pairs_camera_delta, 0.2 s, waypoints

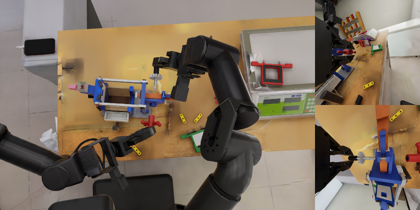R 2 -155 1032, -48 -10 87, -85 -18 -49, 20. L -27 92 989, 71 -33 62, -62 13 78, 22. Camera 1113, 0 -21 -98

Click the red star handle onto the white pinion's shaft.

R: position x=-6 y=+18 z=+2 rotation rx=-0.1 ry=+0.0 rz=+0.2 grip=-20 | L: position x=+0 y=+0 z=+0 rotation rx=+0.0 ry=+0.0 rz=-0.1 grip=-22
